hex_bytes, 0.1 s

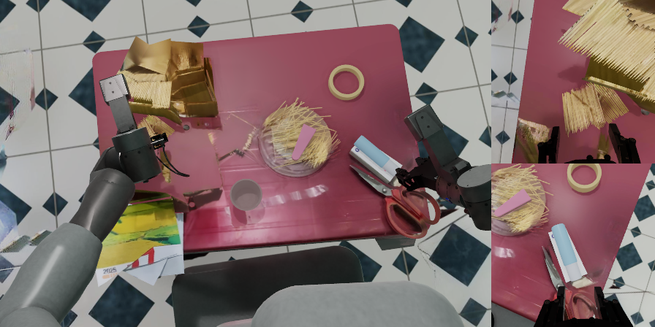R 318 1161 259, -21 90 37, 88 0 48, 37. L -213 1247 328, -9 94 34, 94 -3 33, 64. Camera 1286, 0 97 22, 100 0 0

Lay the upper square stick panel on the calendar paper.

80080080080080080075A81C7FA8128237FB7D0144
